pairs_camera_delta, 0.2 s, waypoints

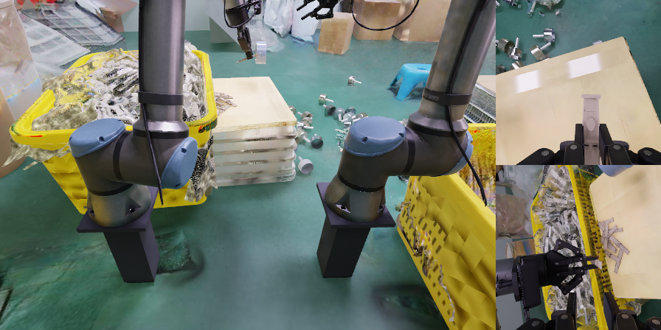R 189 -531 1032, -82 36 45, 55 72 42, 29. L 7 -420 1130, 30 76 57, -11 62 -78, 17. Camera 844, 1 -80 -60

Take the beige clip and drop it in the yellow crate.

R: position x=+0 y=+0 z=+0 rotation rx=+0.0 ry=+0.0 rz=+0.0 grip=+1 | L: position x=+29 y=-30 z=-38 rotation rx=-1.4 ry=+0.6 rz=-10.1 grip=-17
